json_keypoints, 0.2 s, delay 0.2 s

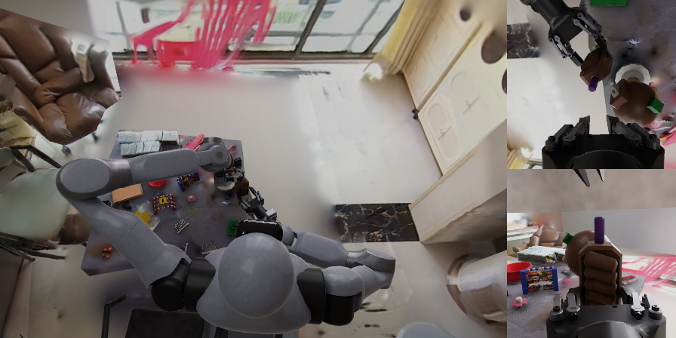R 468 86 120, 78 60 -17, 61 -80 -1, 58. L 489 110 279, 44 -15 -89, -3 98 -18, 25. Camera -130 -1 1291, 52 3 -86, 8 -100 1
{"right": {"points": [374.3, 14.1, 140.4, 444.8, 116.9, 120.6, 491.9, 55.0, 119.8]}, "left": {"points": [435.9, 127.5, 385.7, 488.0, 132.0, 275.4, 489.3, 87.5, 283.5]}}

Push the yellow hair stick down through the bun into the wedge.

{"right": {"points": [374.2, 14.0, 140.1, 448.9, 111.1, 120.3, 487.4, 60.7, 119.6]}, "left": {"points": [399.6, 129.0, 364.4, 467.6, 126.8, 262.9, 457.4, 82.2, 267.4]}}
